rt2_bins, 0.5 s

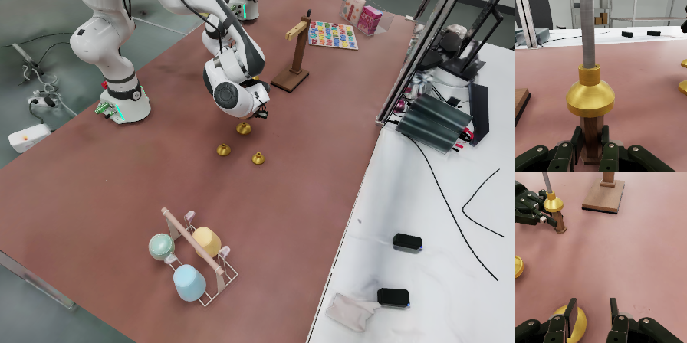R 511 -376 123, -5 71 -70, 99 10 4, 40. L 370 -119 33, 90 -29 -32, -30 -95 1, 25. Camera 848 -1136 859, -22 56 -80, 89 45 7

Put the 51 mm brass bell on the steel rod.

0 151 90 121 128 128 127 141 128 128 128 128 128 128 255
